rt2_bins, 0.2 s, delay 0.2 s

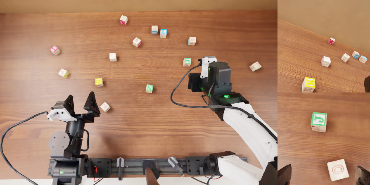R 353 -213 98, 68 4 -73, 4 -100 -1, 68. L 247 240 173, 99 -6 -9, -2 -92 38, 95. Camera 64 30 787, 30 1 -95, -1 -100 -1

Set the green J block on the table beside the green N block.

0 143 130 119 127 152 125 83 128 128 128 128 128 128 0
